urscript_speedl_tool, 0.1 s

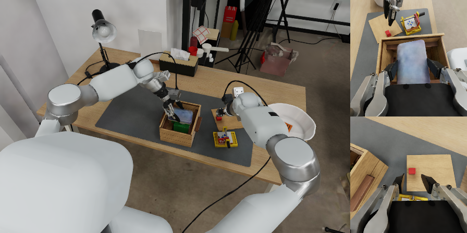R 238 890 788, -9 84 54, 99 1 16, 47. L 31 861 758, 55 82 -15, -28 1 -96, 70. Camera 968, 0 75 66, 100 0 0

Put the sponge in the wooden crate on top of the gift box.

speedl(in_tool([0.000, 0.000, 0.000, 0.00, 0.00, 0.00]), a=5) # right
rq_move(138) # right
speedl(in_tool([-0.035, -0.005, 0.041, 0.01, -0.04, 0.03]), a=5) # left
rq_move(78) # left
